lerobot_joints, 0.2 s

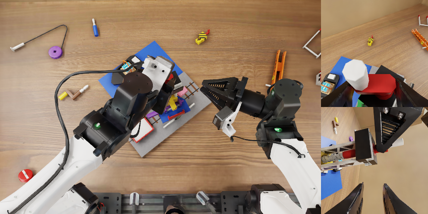R joints 1 68 27 31 -64 -86, 289 -91 248, 42 91 -8, 24 -2 97, 23. L joints -40 69 53 -14 -7 -4, 312 17 264, 74 -47 -49, -53 -85 1, 44. Camera 29 21 890, 31 1 -95, -1 -100 -1
{"right_j1.pos": 1.0, "right_j2.pos": 68.3, "right_j3.pos": 27.0, "right_j4.pos": 31.3, "right_j5.pos": -64.1, "right_j6.pos": -86.1, "right_grip.pos": 26, "left_j1.pos": -39.9, "left_j2.pos": 68.9, "left_j3.pos": 53.1, "left_j4.pos": -13.9, "left_j5.pos": -6.7, "left_j6.pos": -3.7, "left_grip.pos": 49}

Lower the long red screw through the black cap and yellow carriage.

{"right_j1.pos": 1.0, "right_j2.pos": 68.3, "right_j3.pos": 27.0, "right_j4.pos": 31.3, "right_j5.pos": -64.1, "right_j6.pos": -86.1, "right_grip.pos": 26, "left_j1.pos": -38.5, "left_j2.pos": 69.2, "left_j3.pos": 51.9, "left_j4.pos": -13.9, "left_j5.pos": -2.7, "left_j6.pos": -0.7, "left_grip.pos": 0}
